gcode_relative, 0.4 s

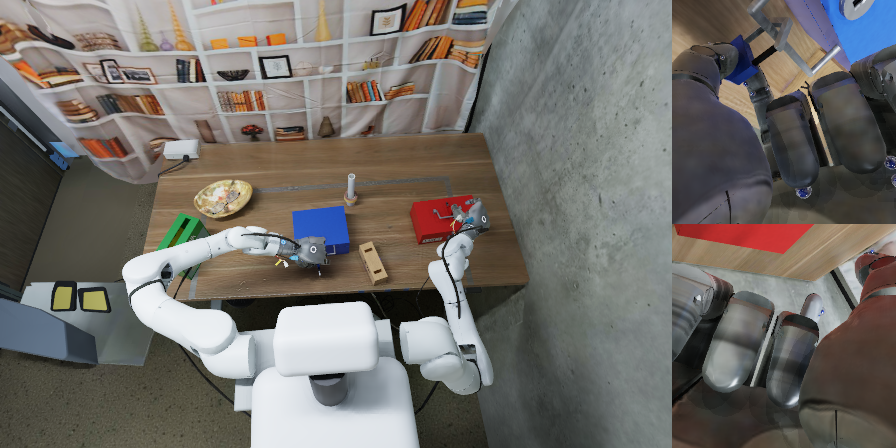R 510 -496 201, 67 9 -74, -15 99 -1, 34, tips -56 -138 236, -55 -180 235, -27 -142 136, -6 -143 132, 16 -145 129. L 377 25 83, 20 -7 -98, 19 -98 11, 3, tips -42 163 220, -43 176 223, -21 153 128, 0 156 123, 20 157 118. Camera -143 -14 1345, 47 -3 -88, -8 -100 -1

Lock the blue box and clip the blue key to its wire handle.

T1 G91 G1 X0.0 Y0.0 Z0.0 A0.0 B0.0 C0.0 S36.3
T2 G91 G1 X-0.8 Y-0.7 Z1.2 A-0.1 B0.1 C-0.2 S35.9
T2 M100 (thumb) -7.8 -15.4 6.6
T2 M100 (index) -5.3 14.3 4.4
